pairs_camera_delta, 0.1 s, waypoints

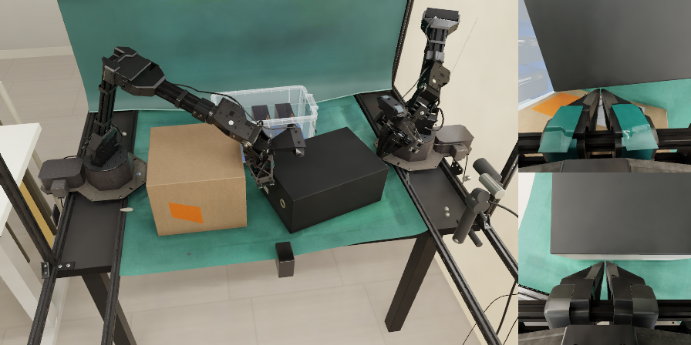R 343 -53 1217, -51 77 38, -43 -61 66, 0. L 10 -7 1168, 14 38 92, 21 89 -40, 0. Camera 909, 0 -74 -68

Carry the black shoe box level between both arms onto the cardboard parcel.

R: position x=-2 y=+12 z=+11 rotation rx=+0.0 ry=-0.6 rz=+0.2 | L: position x=-2 y=+18 z=+22 rotation rx=+0.3 ry=-1.4 rz=+0.7
